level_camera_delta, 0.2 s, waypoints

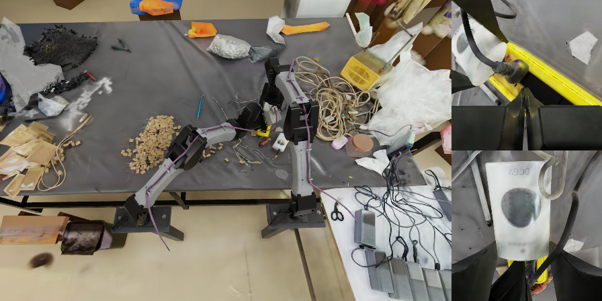R 210 830 664, 10 96 25, 94 -1 -35, 55. L 188 858 611, 74 41 52, 33 45 -83, 0. Camera 897, -1 89 46, 100 1 0

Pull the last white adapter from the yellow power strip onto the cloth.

R503464506509501503458 L494528491495500505500
